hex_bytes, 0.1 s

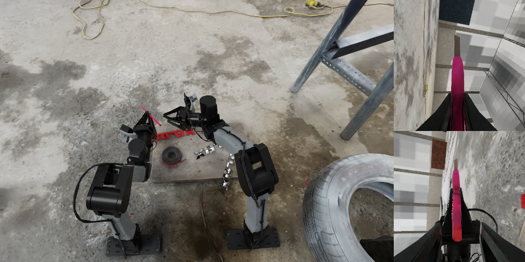R -110 750 537, -97 17 20, 20 97 15, 45. L -200 761 558, 3 -17 99, -19 -97 -16, 13. Camera 949, 1 85 53, 100 -1 0

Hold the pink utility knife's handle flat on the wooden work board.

7F380380B8008008008BF7F58018008057F77FBEF5
